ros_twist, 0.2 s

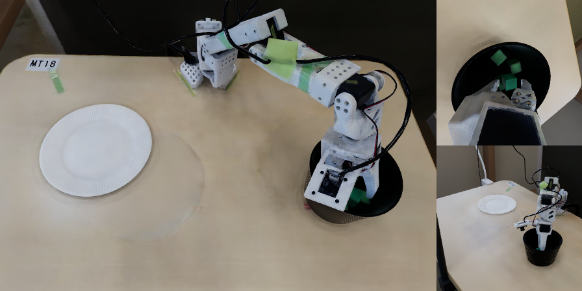R 260 202 54, 28 23 -93, 55 75 35, 33. Camera 442 -14 451, -54 5 -84, 4 100 4

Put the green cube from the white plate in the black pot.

twist: {linear: {x: -0.042, y: -0.033, z: 0.168}, angular: {x: 0.09, y: -0.10, z: 0.00}}
gripper: {position: 0.038}
